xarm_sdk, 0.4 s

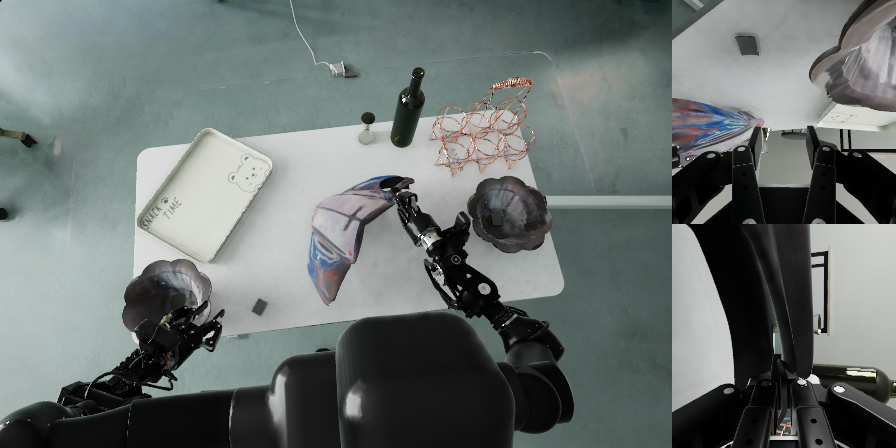R 486 -132 127, 89 34 -32, 33 2 94, 7. L 212 346 150, 64 -44 -63, 52 85 -7, 45. Camera 74 49 1166, 31 -1 -95, -8 -100 -1
right.set_servo_cartesian([486.1, -132.4, 127.4, 108.7, -5.6, 109.0])
right.set_gripper_position(66)
left.set_servo_cartesian([211.9, 346.0, 149.7, -174.0, 50.8, 153.0])
left.set_gripper_position(436)

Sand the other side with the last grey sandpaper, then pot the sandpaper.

right.set_servo_cartesian([488.3, -131.6, 106.8, 107.8, -6.0, 109.0])
right.set_gripper_position(0)
left.set_servo_cartesian([196.3, 293.0, 132.9, -177.1, 59.9, 140.6])
left.set_gripper_position(535)
